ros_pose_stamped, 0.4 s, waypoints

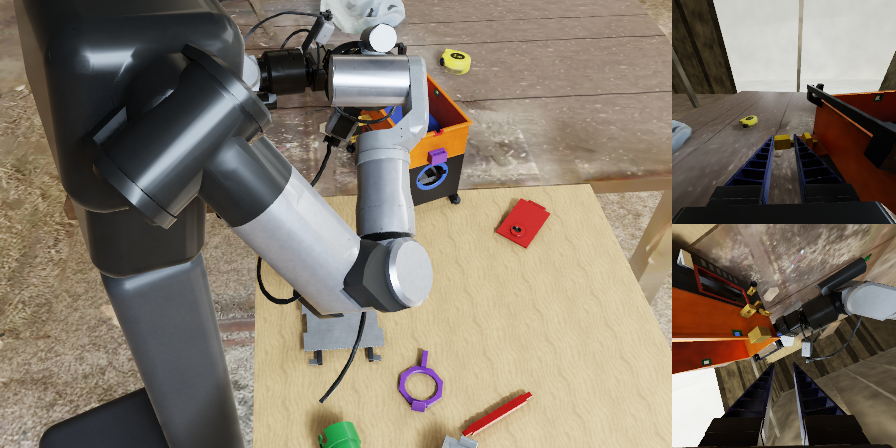R 360 119 264, 28 77 -57, -74 55 39, 28. L 495 262 152, 98 -20 -4, -20 -98 -1, 30. Camera -108 -718 895, 32 61 -73, 89 -46 0
right_pose: {position: {x: 0.3601, y: 0.1190, z: 0.2636}, orientation: {x: -0.315, y: 0.827, z: 0.351, w: 0.304}}
right_gripper: {position: 0.0285}
left_pose: {position: {x: 0.4948, y: 0.2622, z: 0.1519}, orientation: {x: 0.718, y: -0.074, z: 0.689, w: 0.066}}
left_gripper: {position: 0.0302}

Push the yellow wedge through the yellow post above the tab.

right_pose: {position: {x: 0.3601, y: 0.1191, z: 0.2637}, orientation: {x: -0.315, y: 0.827, z: 0.352, w: 0.304}}
right_gripper: {position: 0.0286}
left_pose: {position: {x: 0.4937, y: 0.2621, z: 0.1501}, orientation: {x: 0.719, y: -0.055, z: 0.688, w: 0.085}}
left_gripper: {position: 0.0282}
